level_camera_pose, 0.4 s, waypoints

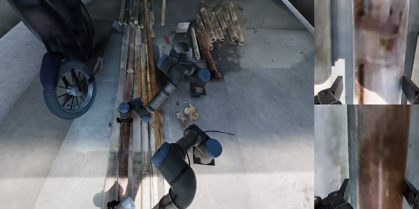R -297 1134 458, -17 99 -1, 98 17 6, 76. L -250 1136 -206, 1 100 1, 100 -1 9, 83. Camera 1191, 0 86 51, 100 0 0
R426784365483599499598517506076 L438784198501600501600499509083

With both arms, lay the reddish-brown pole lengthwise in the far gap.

R426760368483599499598517506077 L437761201501600500600499509083
